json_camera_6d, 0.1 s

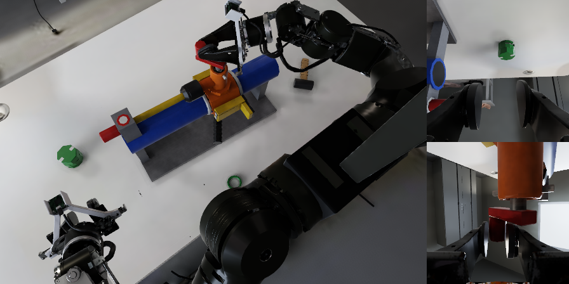R -25 -209 673, -97 13 21, 4 92 -38, 26. L -267 142 622, -37 -30 88, -85 48 -20, 38. Camera 852, 0 -37 -93
{"right": {"position": [-0.025, -0.209, 0.673], "rotation": [0.239, 0.365, 0.900, 0.038, 0.922, -0.385], "gripper": 0.026}, "left": {"position": [-0.267, 0.142, 0.622], "rotation": [0.368, 0.822, 0.434, -0.853, 0.485, -0.196], "gripper": 0.038}}

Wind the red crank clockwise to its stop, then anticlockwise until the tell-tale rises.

{"right": {"position": [-0.025, -0.210, 0.675], "rotation": [0.247, 0.365, 0.898, 0.034, 0.923, -0.384], "gripper": 0.012}, "left": {"position": [-0.267, 0.141, 0.622], "rotation": [0.366, 0.823, 0.434, -0.853, 0.483, -0.196], "gripper": 0.039}}
